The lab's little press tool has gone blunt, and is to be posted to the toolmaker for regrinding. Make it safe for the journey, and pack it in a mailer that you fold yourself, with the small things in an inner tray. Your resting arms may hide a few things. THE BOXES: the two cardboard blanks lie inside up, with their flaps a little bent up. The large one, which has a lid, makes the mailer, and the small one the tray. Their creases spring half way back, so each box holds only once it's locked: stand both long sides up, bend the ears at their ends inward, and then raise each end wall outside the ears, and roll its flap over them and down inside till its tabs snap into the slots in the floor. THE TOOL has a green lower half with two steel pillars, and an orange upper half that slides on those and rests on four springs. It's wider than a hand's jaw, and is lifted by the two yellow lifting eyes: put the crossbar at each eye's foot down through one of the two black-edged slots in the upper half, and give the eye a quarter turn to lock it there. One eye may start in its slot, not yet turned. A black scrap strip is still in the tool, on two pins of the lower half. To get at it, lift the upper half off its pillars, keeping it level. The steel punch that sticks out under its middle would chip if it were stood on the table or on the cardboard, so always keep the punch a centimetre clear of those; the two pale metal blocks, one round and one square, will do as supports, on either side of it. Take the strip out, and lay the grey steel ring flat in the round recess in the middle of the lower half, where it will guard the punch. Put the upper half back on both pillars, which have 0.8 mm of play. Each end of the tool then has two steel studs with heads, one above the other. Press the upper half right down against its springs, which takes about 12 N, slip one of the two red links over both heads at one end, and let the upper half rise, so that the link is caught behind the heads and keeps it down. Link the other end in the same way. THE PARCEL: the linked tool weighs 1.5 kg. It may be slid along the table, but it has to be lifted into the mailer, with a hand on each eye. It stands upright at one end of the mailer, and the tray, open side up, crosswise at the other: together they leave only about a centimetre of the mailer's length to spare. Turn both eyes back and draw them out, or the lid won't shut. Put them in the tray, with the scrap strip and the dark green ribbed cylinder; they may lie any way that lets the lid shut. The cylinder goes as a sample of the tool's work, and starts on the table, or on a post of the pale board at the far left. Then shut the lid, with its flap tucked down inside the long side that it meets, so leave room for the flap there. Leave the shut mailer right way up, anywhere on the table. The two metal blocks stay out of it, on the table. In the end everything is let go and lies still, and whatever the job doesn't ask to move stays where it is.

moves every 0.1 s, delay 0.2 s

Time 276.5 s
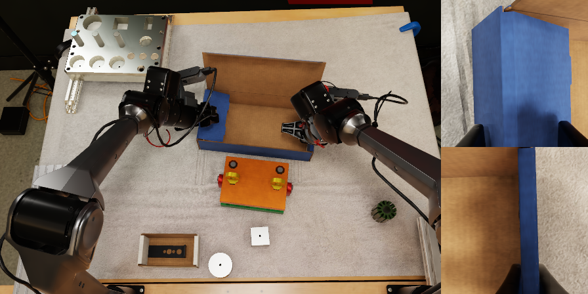C568 R536704338506594534599499486008 L476699347550583526587451489046

L501498501
hold
L500502501502500505494
L500505501503500511494
L500509501503500516493
L500511501503500519500
L499514500503500522492
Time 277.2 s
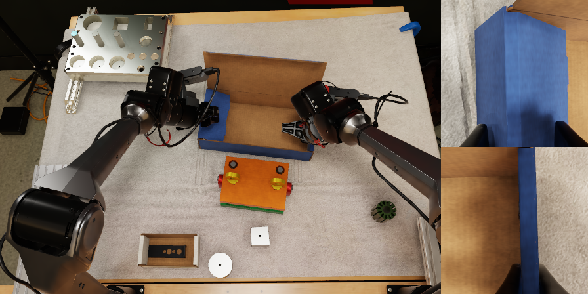C568 R536704338506594534599499485008 L476699347545585528589456488041

L497517499503500524494
L497516498501500518500
L497515498501500517494
L496515498501500519494
L495515498501500518493
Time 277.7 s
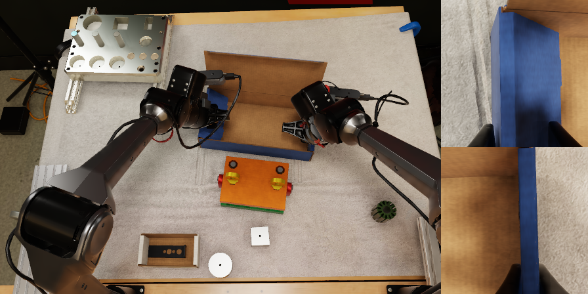C568 R536704338506594534599499484008 L476700348523592533597480487033

L495514498500500516495
L494513498499500510491
L493511498498501507493
L491511498498501504478
L490510499498501503480
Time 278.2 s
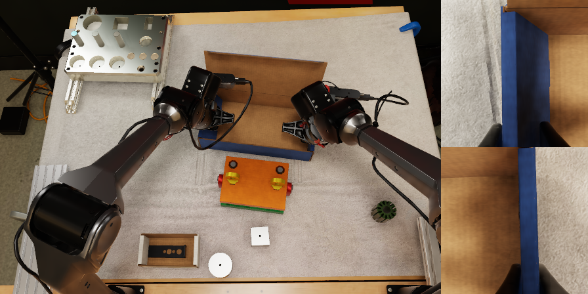C568 R536704338506594534599499484008 L475701348507593536599498487020

L493510498498500502490
L495509498498499501493
L495509498498499501493
L495510498498499501493
L495510498
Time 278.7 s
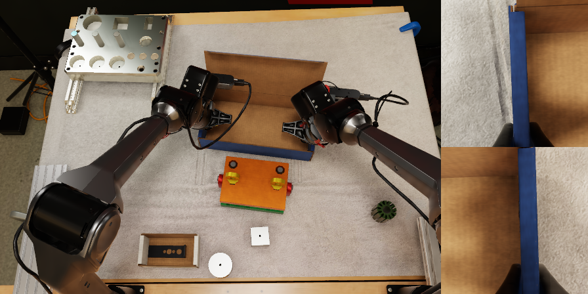C568 R537704338507594534599499485008 L473701348506593535599499485008

L495510498
L495509498
L495509498
L495509498
R499501500 L495509498498499501517
R499502500 L495509498498499502517
R500502500 L495494498501499501512
R504502500 L494475500504498502500
R505502500 L495470500505498501500
R506502500499503500493 L499461504512499500500
R508502500499503499493 L504456507518499499500
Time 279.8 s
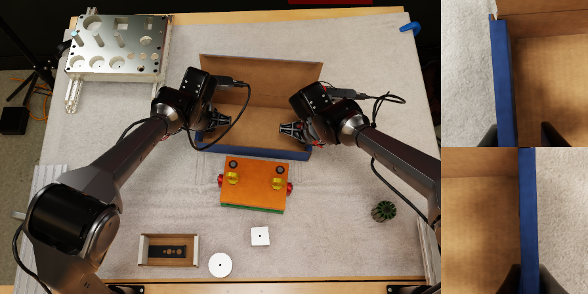C568 R534704338504594535599500489008 L473700347506594534599499485024

R508502500499503499493 L509454510523499498476
R508502500499503499493 L514453513525499497476
R505502499 L523452514526501496489
R504502498 L530446516528502495492
R503502498 L534441520529503493492
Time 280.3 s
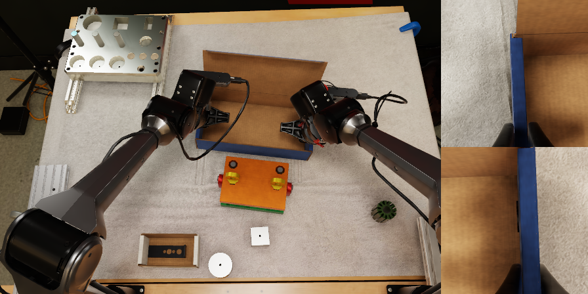C568 R535704339504594535599501486008 L473691348504585552599503488009

R501503497 L538436523531503491492
R499504496 L538436533529502489492
R497505494499497498492 L535440529524502489492
R495506493498496497492 L537440537523502487492
R494508490497494497492 L534443532520501487492
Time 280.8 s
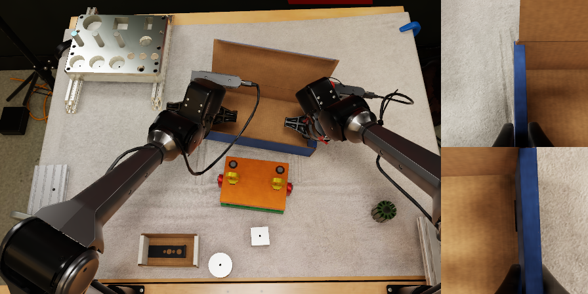C568 R538703341504593537598503481009 L476685353503573569599509486009

R492508488496493497492 L532445527518501487492
R490509486496491496492 L530446535516500486492
R488509485495490496492 L531448547516499486492
R487510485495488496492 L529448543515499486492
R484510484494485496492 L524450536514498486492
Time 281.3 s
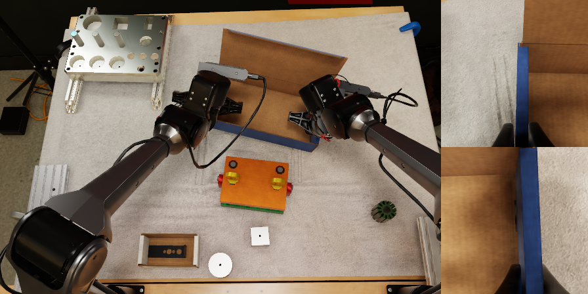C568 R540702343507592538596504473009 L480684359505569572598511483009

R481511481493482496492 L521456540514497486491
R480511480493481496492 L522461550513496486491
R480512480493480496492 L520461544513496487491
R479512480492479496491 L518465543514496488491
R477511478492478496491 L515468542513495488490
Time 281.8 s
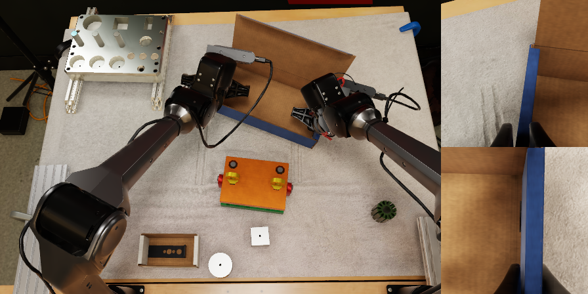C568 R542702344510591540594504466009 L484686370508569572598509480010

R476510477492477496491 L513471543513495488490
R476510477492477497490 L511471540514494489490
R474509477491475497490 L508470536514494489490
R472509476491474497490 L505470534514493490490
R470507476491473498490 L503469532513492490490
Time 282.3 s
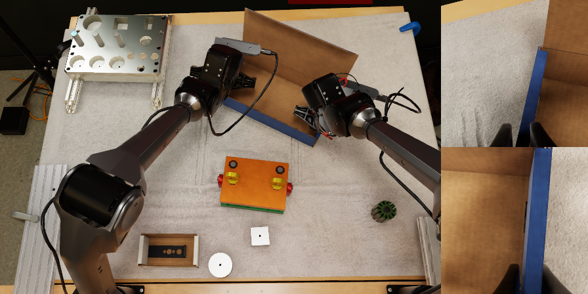C568 R544703345514591540592503462011 L489691377512569572597506478011

R468505476491472499490 L501469532513492491490
R467505476491471499490 L500470531512491491490
R466505476491471499490 L500470528512491491490
R466505475491470499490 L498473527511491491490
R465505475491470499490 L498476527511491491490
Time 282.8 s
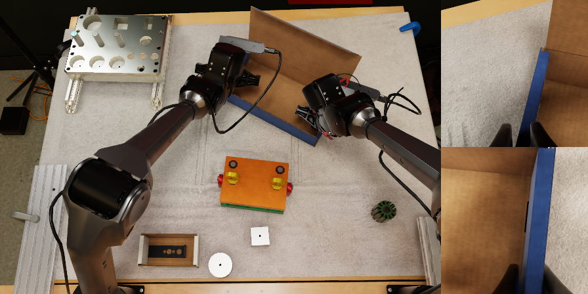C568 R545704345516590540591502459011 L491692380515567573597505476011

R465505475491470500490 L497477527511491492490
R465505475490470500490 L496476526511491492490
R465505475490470500490 L495475524510491492490
R465505475490470500490 L495474523510491492490
R464505475491470500490 L495474523510491492490
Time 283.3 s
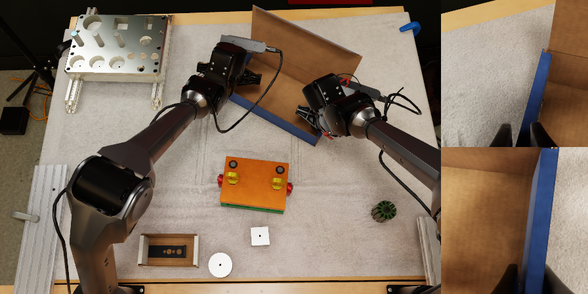C568 R546704345516590540591501459012 L492692381515566574597505476012

R465505475491470500490 L495474523510491492490
R465505475491470500490 L495474523510491492490
R465505475490470500490 L495474523509491492490
R465505475490470500490 L495474523509491492490
R464505475491470500490 L489477514508491493490
R464505475491470500490 L483480504507491493490
R464505475491470500490 L479483496506491493490
R465505475491472500490 L477485491505492495490
R468505476491475501490 L478486488505494496490
R472505477491477501490 L480487486504495497490
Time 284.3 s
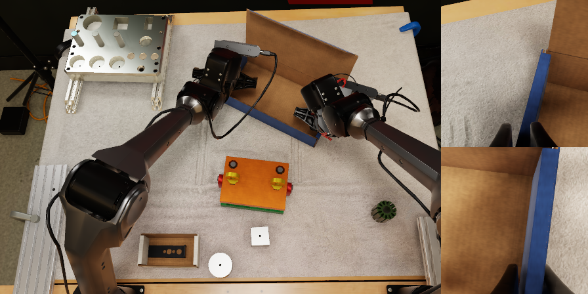C568 R544704345515590540593500464013 L489693378514566574598502479011

R475505479492480501490 L481488485503495498490
R478505481493483501490 L482489483503496498490
R480504483494485501490 L482492481502496498491
R482504484494486501490 L483494480501497499491
R486503487495488501490 L486495478501497499491
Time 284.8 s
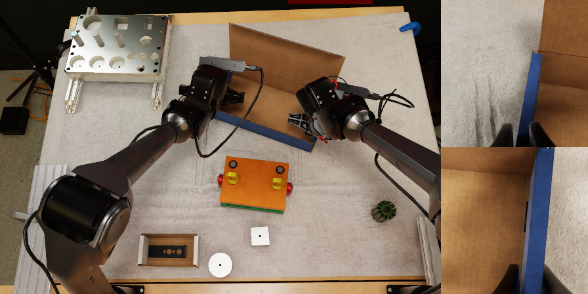C568 R540704342511592538596499474011 L481694368512567574598501483010

R490502490496490501490 L488497477500498499491
R492502491497492500490 L492496485
R494502493498495500490 L494498485
R496502495498496500490 L494499484500499500492
R497501497499497501491 L494500483
